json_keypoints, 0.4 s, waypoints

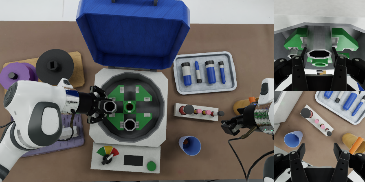R 448 -318 271, 0 0 -100, 56 -83 0, 67. L 493 108 142, -3 -61 -79, 100 -4 -2, 49. Camera 444 9 851, 16 -2 -99, 0 -100 2
{"right": {"points": [448.1, -317.7, 391.0, 423.7, -281.7, 271.0, 472.5, -353.8, 271.1]}, "left": {"points": [496.8, 180.7, 236.8, 527.0, 106.5, 141.1, 458.3, 109.1, 142.1]}}

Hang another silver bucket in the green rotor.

{"right": {"points": [448.8, -318.6, 391.6, 424.3, -281.9, 271.9, 472.7, -354.0, 271.4]}, "left": {"points": [505.0, 176.3, 216.4, 513.3, 101.3, 121.9, 485.1, 103.2, 122.2]}}
